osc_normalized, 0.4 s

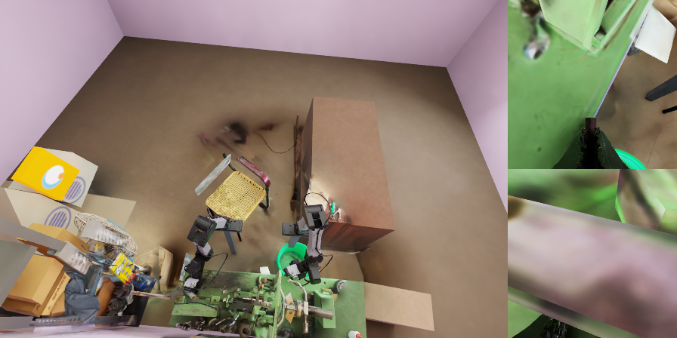R 406 -357 16, 89 -13 -45, -15 -99 0, 32. L 260 159 15, 26 -64 -72, -89 -45 8, 7. Camera 468 -17 1470, -52 -4 -85, -7 100 0

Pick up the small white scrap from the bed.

[0.000, 0.000, 0.000, 0.000, 0.000, 0.000, 0.34, 0.009, 0.003, 0.004, 0.001, -0.005, 0.000, 0.94]
